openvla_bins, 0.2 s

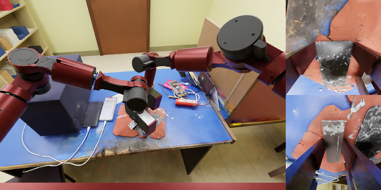R 0 80 728, -14 78 60, 65 54 -54, 31. L -13 165 655, 1 71 71, -64 -54 55, 67. Base. Camera 605, -2 -70 -71

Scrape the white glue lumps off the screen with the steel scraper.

127 128 128 128 128 128 0 128 128 128 128 128 128 74 128 128 128
